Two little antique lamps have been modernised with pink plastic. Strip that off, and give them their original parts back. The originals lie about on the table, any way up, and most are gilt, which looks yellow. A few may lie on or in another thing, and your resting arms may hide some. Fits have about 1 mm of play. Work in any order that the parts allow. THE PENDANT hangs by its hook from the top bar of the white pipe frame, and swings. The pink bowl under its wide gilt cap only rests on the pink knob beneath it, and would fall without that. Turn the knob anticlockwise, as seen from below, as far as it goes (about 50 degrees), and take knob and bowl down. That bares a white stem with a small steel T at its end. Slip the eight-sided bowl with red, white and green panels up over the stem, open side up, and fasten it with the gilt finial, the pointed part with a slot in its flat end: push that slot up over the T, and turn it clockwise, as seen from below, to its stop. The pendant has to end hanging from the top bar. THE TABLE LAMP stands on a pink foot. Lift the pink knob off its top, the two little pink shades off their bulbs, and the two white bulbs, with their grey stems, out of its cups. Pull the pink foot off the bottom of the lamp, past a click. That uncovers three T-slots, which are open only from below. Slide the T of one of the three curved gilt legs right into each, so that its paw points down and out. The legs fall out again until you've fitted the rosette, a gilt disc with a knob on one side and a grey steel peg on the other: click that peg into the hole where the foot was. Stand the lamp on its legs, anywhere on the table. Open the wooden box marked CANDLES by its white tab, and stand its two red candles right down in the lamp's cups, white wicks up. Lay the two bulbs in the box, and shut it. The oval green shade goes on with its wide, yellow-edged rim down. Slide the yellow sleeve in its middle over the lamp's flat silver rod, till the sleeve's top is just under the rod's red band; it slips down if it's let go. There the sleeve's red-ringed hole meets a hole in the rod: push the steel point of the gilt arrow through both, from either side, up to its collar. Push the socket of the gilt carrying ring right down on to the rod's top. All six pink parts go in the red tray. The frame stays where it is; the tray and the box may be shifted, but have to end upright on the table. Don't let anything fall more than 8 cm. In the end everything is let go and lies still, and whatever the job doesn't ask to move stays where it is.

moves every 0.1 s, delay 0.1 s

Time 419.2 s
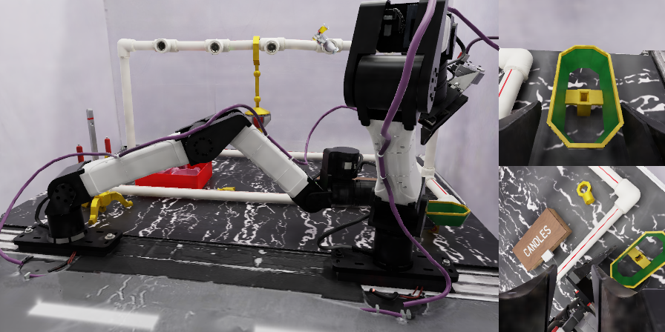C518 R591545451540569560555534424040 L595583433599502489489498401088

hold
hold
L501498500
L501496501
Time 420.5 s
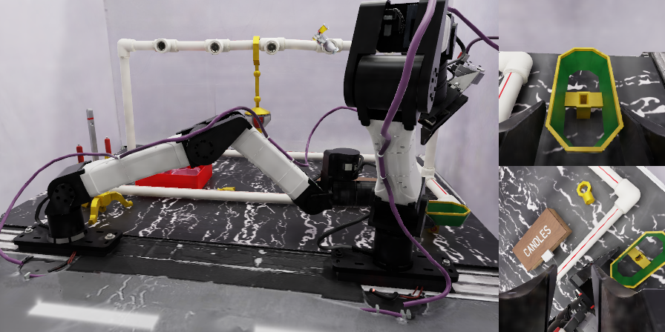C518 R591545451540569560555534424040 L595583433599500489489499401071

L499501500500500501486
L500501500500500501485
L499501500500500501485
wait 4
L499495500499500502490
L499488500499500503490
L498471499497500500490
L498452498495500497490
L486456498490501500490
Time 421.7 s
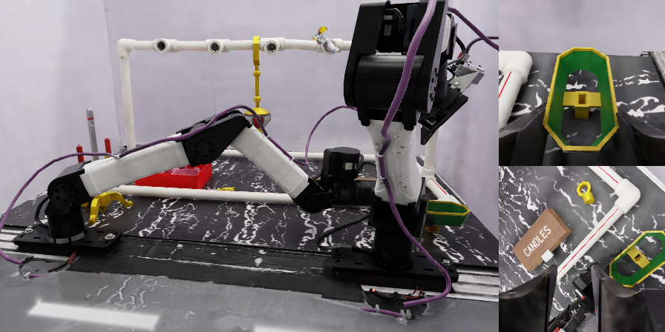C518 R591545451540569560555534424040 L595583433599502489489499401064

L475459498485501502490
L454475497479501513490
L440488497474501522490
L429485501471500528490
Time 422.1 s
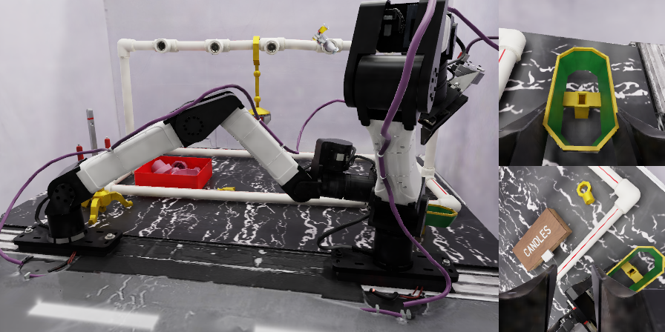C518 R591545451540569560555534424040 L585582430598513488490486402064

L423483508468499533490
L421477514467496534490
L419473515466495533490
L413478510465494533490
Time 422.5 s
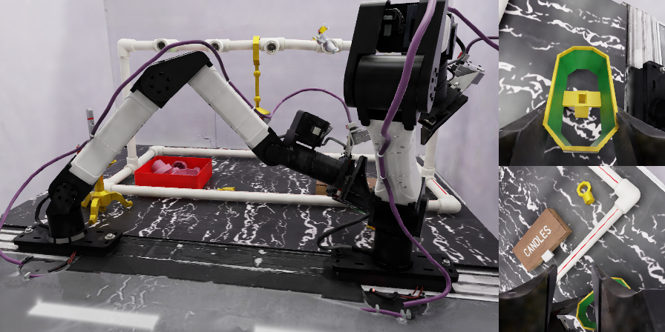C518 R591545451540569560555534424040 L562579432591539484501459409064

L406487503464493535490
L403491499463493536490
L403491497463492537490
L407486497463491534490
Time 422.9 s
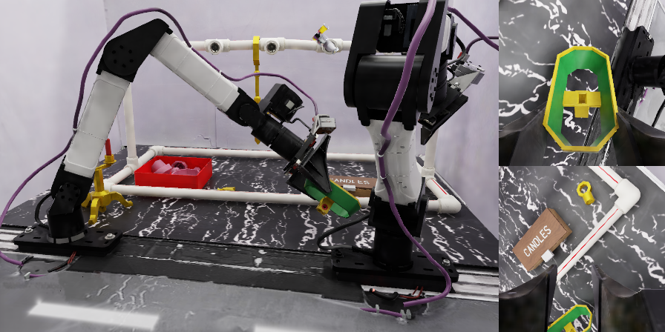C518 R591545451540569560555534424040 L537573436577559477524438425064

L410481497464490531490
L413482496466489528490
L416484495467488526490
R500501499 L426486494470488522490
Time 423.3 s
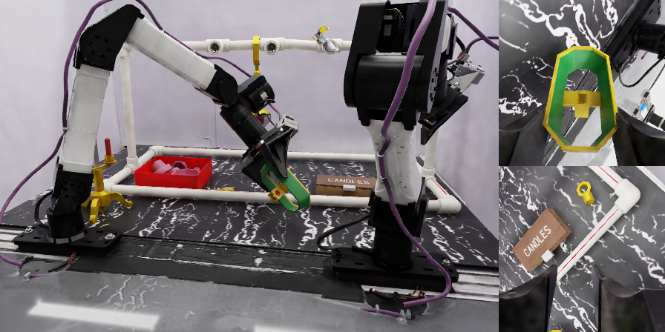C518 R591545451540569560555534424040 L513569440563570467550431448064

R500501499499498499500 L436487493473489519490
R495501498497492494500 L452487493478491514490
R490500498495485490500 L465486494482493509490
R472497499495471483500 L478487493486495505490
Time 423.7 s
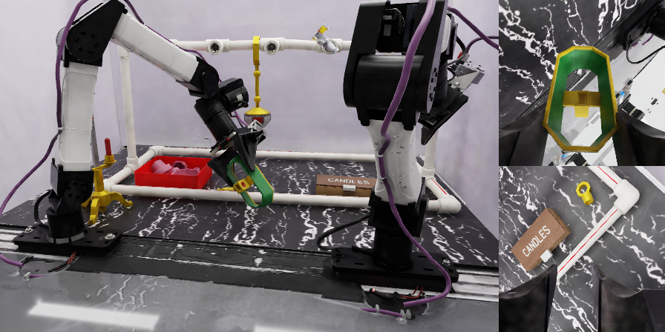C518 R591545450540569560557533424040 L496568442555574461567433467064

R456495500495460477500 L486489492489497502490
R443499499496450473500 L491490491491498501490
R440508495495447472500 L493491491492499500490
R442516491494447471500 L494490492492499500490
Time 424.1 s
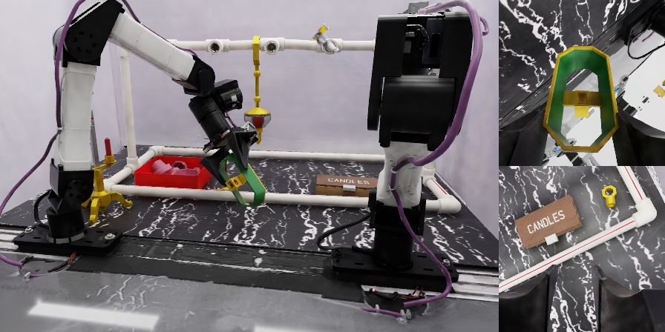C518 R578540451528561574586518453040 L493567442553574459570434472064

R443517491495446471500 L495490493493499499490
R441514491497445470500 L496491494494499500490
R441511489499444470500 L497494496496499500490
R439508488502443469500 L499497498497499500490
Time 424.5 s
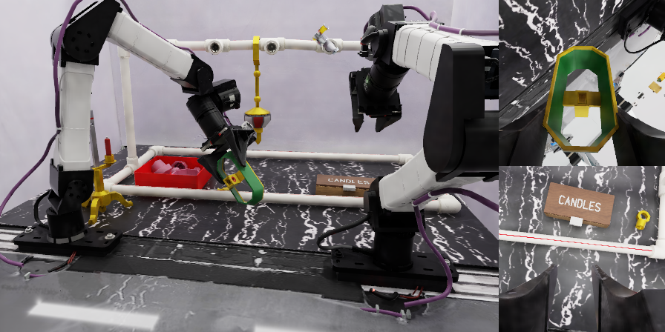C518 R559540449500555583600492506040 L492565440554572456570433475064

R441507487504443469500
R443514484504444468500
R445518483505445468500
R446521480505445468500
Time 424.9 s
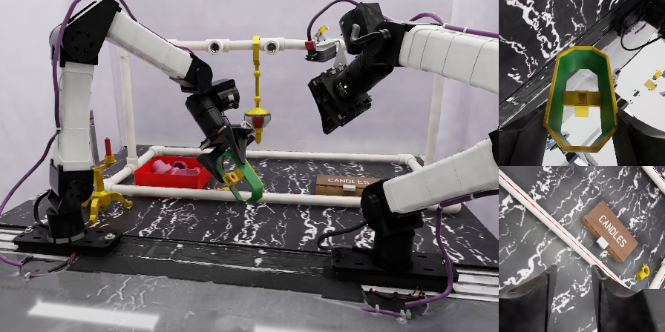C518 R539539445467554577575465556040 L491564440554571455570432477064

R447523478506446468500
R447517476509448471500
R446508474513449474500
R442494477520453480500
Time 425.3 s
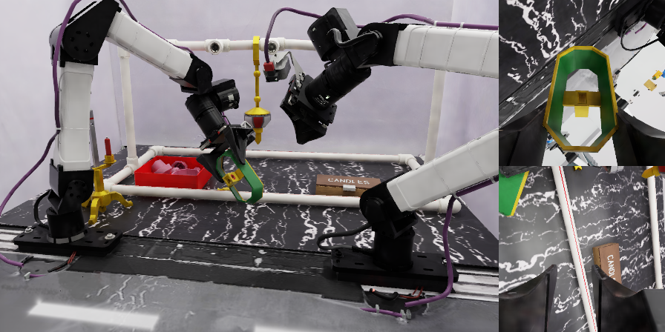C518 R522543439446562557523445581040 L491564439554571455570432477064

R439482482527455486500
R436482487533460491500
R435487489536463495500
R447512488531470495500
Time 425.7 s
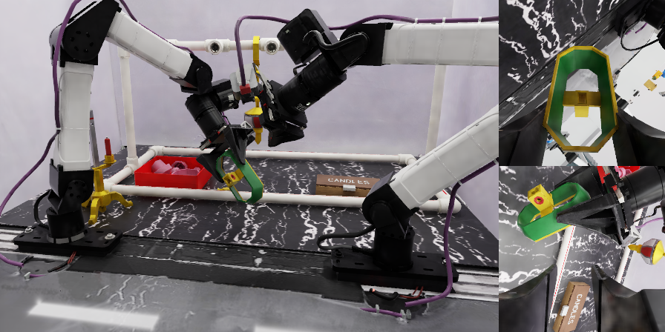C518 R504541431433560543478429566040 L491564439554571455570432477064

R461540488524476493500
R483554492515486491500
R496552494509492491500
R499531497505496496500
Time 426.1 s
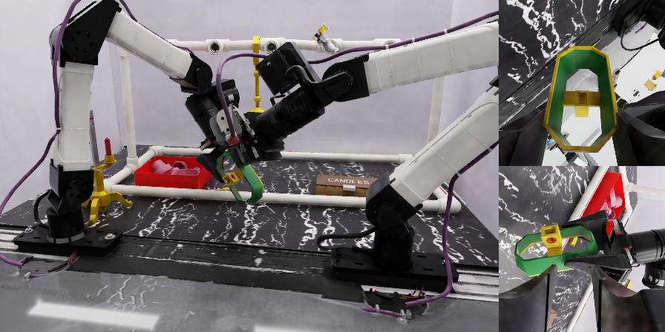C518 R494554428429560538457421544040 L492564440554571455570432477064

R499513497503497500500
R497505497502497501500
R499506496
R501509496
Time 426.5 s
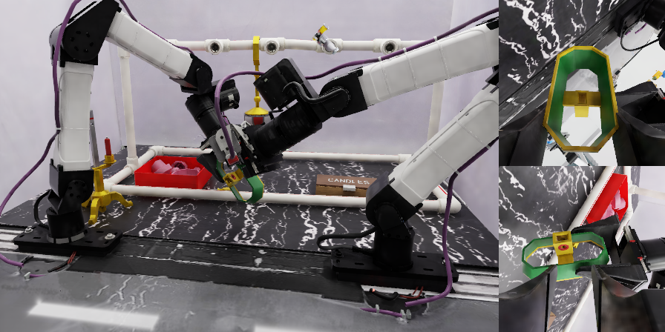C518 R493557429429559539456420540040 L492564440554571455570432477064

R502510496
R502509496
R501506496
R499502497
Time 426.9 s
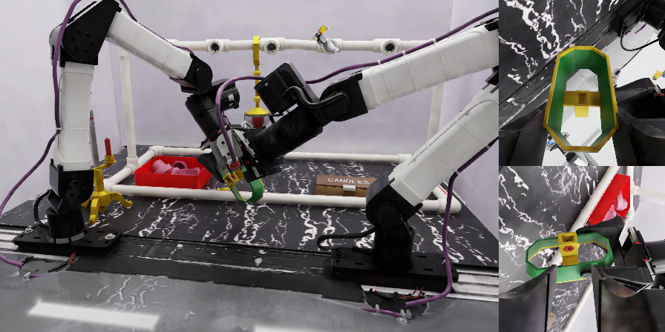C518 R494559428430560539454420539040 L492564440554571455570432477064

R499500498
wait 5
R496505502499501497500
R493510504498501493500
R492510504498501494500
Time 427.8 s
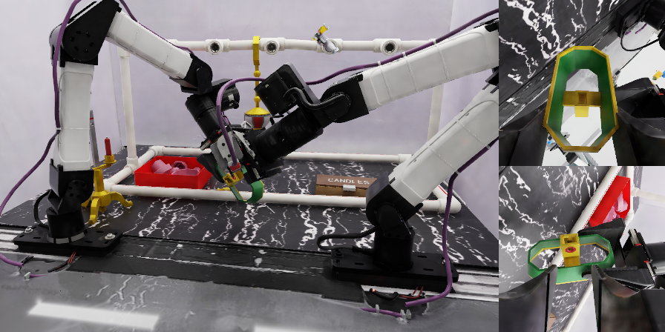C518 R494560428430560538453421539040 L492564440554571455570432477064

R490506506499502494500
R489500507500502496500
R487494508500502498500
R489493508
